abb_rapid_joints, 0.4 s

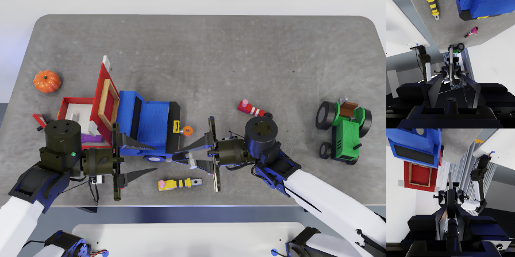R joints 37 73 40 24 -56 159, 199 18 253, -4 99 -11, -98 -6 -19, 17. L joints -19 54 44 -24 57 -135, 195 81 250, 14 -94 -32, 97 7 22, 42. Camera 9 -5 835, 41 -1 -91, -1 -100 1
T_ROB_R: MoveAbsJ [36.7,73.0,39.9,23.8,-55.6,159.0], vmax, fine, tool0;
T_ROB_R: g_MoveTo 16.7;
T_ROB_L: MoveAbsJ [-19.4,54.0,43.9,-24.0,56.9,-135.0], vmax, fine, tool0;
T_ROB_L: g_MoveTo 41.9;

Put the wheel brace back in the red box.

T_ROB_R: g_MoveTo 0.0;
T_ROB_L: MoveAbsJ [-24.0,59.5,44.3,-19.0,55.2,-137.1], vmax, fine, tool0;
T_ROB_L: g_MoveTo 42.1;
